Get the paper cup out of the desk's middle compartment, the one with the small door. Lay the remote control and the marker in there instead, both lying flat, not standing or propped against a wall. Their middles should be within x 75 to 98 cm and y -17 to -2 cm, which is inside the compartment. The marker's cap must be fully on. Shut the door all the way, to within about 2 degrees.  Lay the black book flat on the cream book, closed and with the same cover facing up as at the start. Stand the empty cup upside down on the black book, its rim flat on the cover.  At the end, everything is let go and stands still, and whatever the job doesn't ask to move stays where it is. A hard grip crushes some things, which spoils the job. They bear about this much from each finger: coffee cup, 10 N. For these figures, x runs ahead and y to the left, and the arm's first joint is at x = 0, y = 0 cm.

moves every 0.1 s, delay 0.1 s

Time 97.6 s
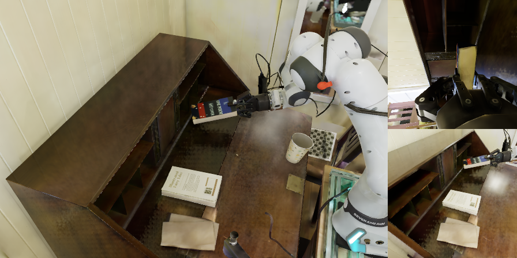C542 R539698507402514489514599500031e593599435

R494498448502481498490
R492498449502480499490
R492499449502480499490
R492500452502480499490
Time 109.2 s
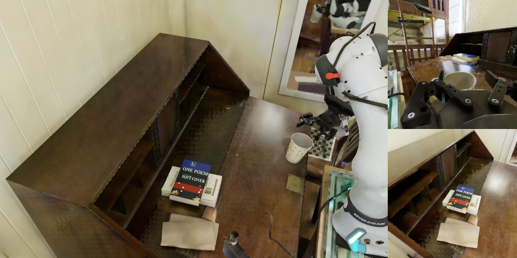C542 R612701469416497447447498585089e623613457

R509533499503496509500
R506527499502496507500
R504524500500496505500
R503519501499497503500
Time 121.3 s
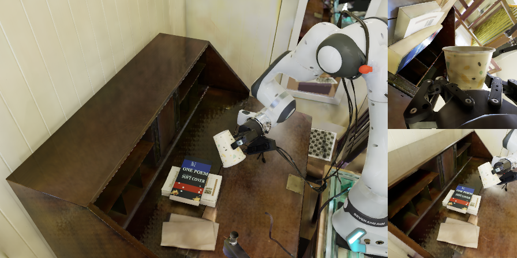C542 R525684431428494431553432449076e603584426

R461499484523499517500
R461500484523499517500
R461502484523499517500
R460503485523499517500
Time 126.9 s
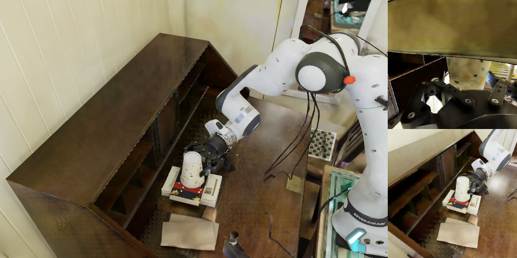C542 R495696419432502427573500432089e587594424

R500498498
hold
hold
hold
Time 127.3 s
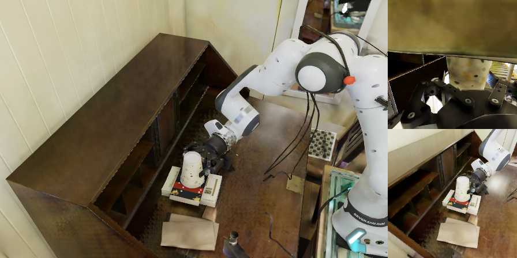C542 R494696419432502427573500432089e587593424

hold
R506493506
R510487511
R516479517
R521472521
R529463525
R536457527
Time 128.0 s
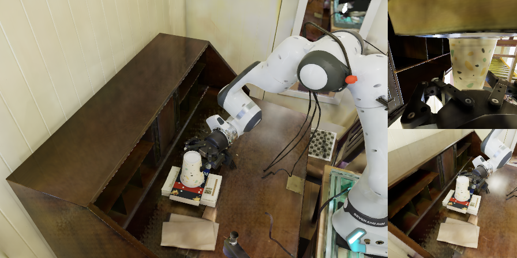C542 R495693423431502428572501431089e589592424

R542450530
R546445532
R537458520
R526473508
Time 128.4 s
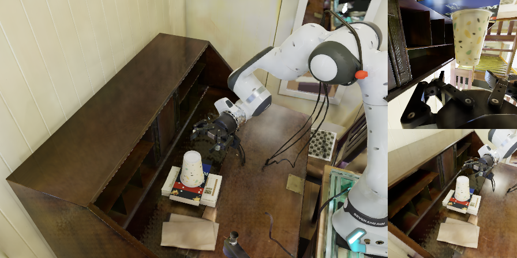C542 R504680435431502428572502431089e596586423

R517488496498498498500
R512497490498497498500
R511500491498497498500
R510500492499497498500
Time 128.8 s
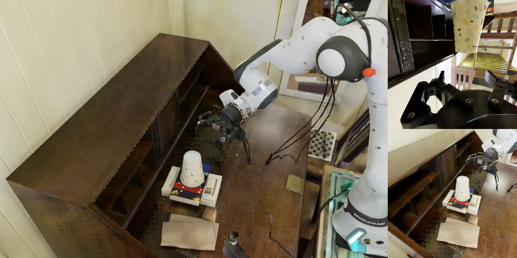C542 R508675437430501428572501430089e600583422

R507498495
R505497498
R503496500
R502497501
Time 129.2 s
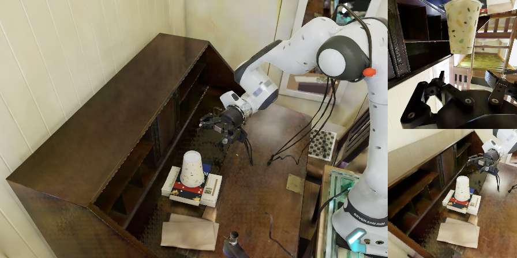C542 R509675435432502427573500432089e600583422

R502498501
hold
hold
hold
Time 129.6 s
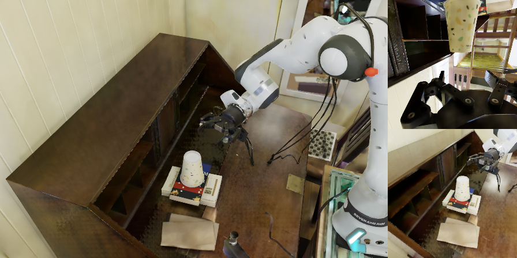C542 R510674435432502427573500432089e601582421

hold
hold
hold
hold
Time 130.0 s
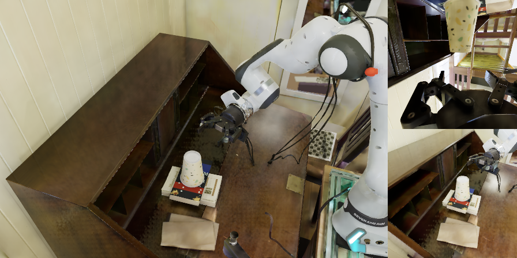C542 R510675435432502427573500432089e601582421

hold
hold
hold
hold
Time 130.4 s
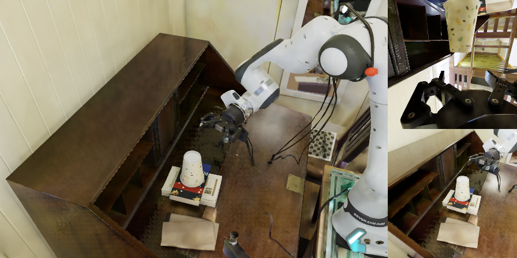C542 R510675435432502427573500432089e601582421

hold
hold
hold
hold
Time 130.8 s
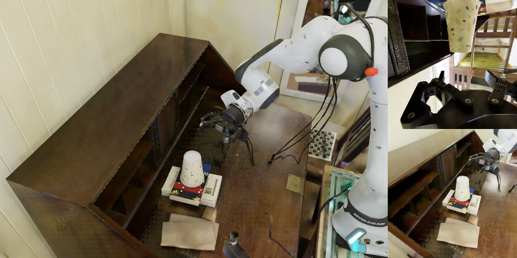C542 R510675435432502427573500432089e601582421

done
